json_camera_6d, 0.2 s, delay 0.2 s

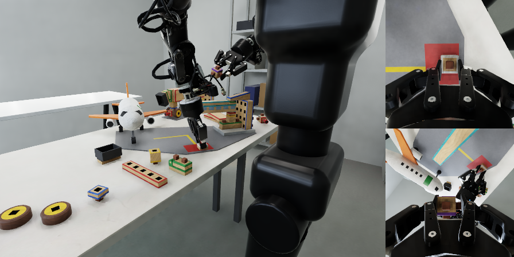R 98 -207 823, -68 72 -13, 68 56 -47, 43. L 30 53 755, 25 90 36, 30 28 -91, 31. Camera 296, 0 -96 -29
{"right": {"position": [0.098, -0.207, 0.823], "rotation": [0.267, 0.414, 0.870, 0.679, 0.561, -0.475], "gripper": 0.043}, "left": {"position": [0.030, 0.053, 0.755], "rotation": [0.921, -0.332, 0.202, 0.301, 0.280, -0.912], "gripper": 0.031}}

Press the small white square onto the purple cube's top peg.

{"right": {"position": [0.098, -0.207, 0.823], "rotation": [0.265, 0.413, 0.871, 0.679, 0.561, -0.473], "gripper": 0.000}, "left": {"position": [0.030, 0.027, 0.746], "rotation": [0.919, -0.336, 0.206, 0.308, 0.285, -0.908], "gripper": 0.000}}
